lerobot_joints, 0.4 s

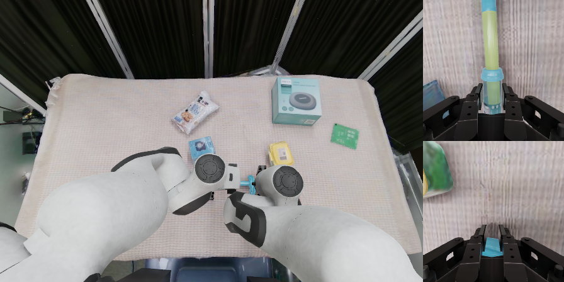R joints 32 15 -14 -155 24 177 36, 421 -158 27, 15 1 -99, -99 -7 -15, 18. L joints -14 19 -12 -143 27 165 -7, 421 15 27, 10 0 -99, -99 -1 -10, 25. Camera 254 2 867, 36 3 -93, 7 -100 0
{"right_j1.pos": 32.1, "right_j2.pos": 14.7, "right_j3.pos": -13.7, "right_j4.pos": -154.9, "right_j5.pos": 24.2, "right_j6.pos": 177.3, "right_j7.pos": 36.1, "right_grip.pos": 21, "left_j1.pos": -14.4, "left_j2.pos": 19.1, "left_j3.pos": -12.0, "left_j4.pos": -142.8, "left_j5.pos": 26.8, "left_j6.pos": 165.3, "left_j7.pos": -6.5, "left_grip.pos": 30}

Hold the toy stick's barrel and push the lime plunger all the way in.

{"right_j1.pos": 34.8, "right_j2.pos": 13.0, "right_j3.pos": -16.0, "right_j4.pos": -156.0, "right_j5.pos": 22.7, "right_j6.pos": 176.7, "right_j7.pos": 38.7, "right_grip.pos": 21, "left_j1.pos": -14.2, "left_j2.pos": 19.0, "left_j3.pos": -12.3, "left_j4.pos": -142.8, "left_j5.pos": 26.5, "left_j6.pos": 165.2, "left_j7.pos": -6.1, "left_grip.pos": 0}
